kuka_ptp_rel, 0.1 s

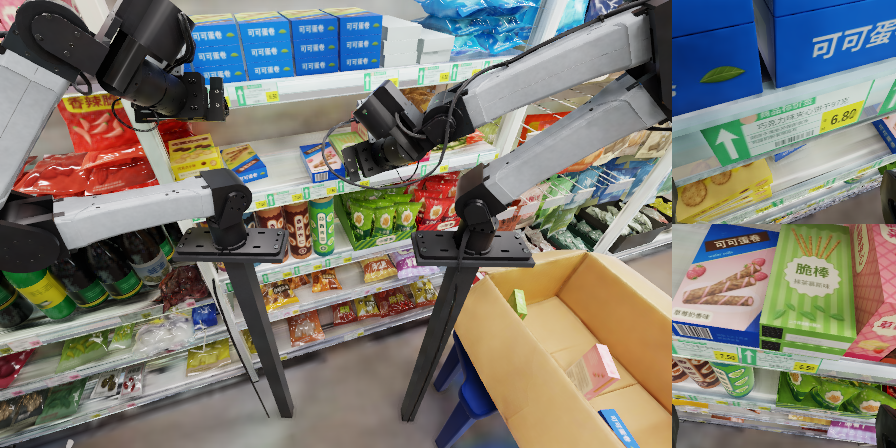R joints 72 52 19 -15 39 28, 171 -38 90, 76 32 -57, 44 -89 9, 97. L joints -52 10 53 -90 -43 -37, 110 275 223, 84 2 -54, 3 -100 1, 98. Camera -426 0 419, 76 4 -65, 4 -100 -2

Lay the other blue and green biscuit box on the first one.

R: PTP_REL {A1 -6.69, A2 -2.56, A3 -0.85, A4 -3.43, A5 -4.02, A6 -1.20}
R: GRIP(97.9)
L: GRIP(98.2)
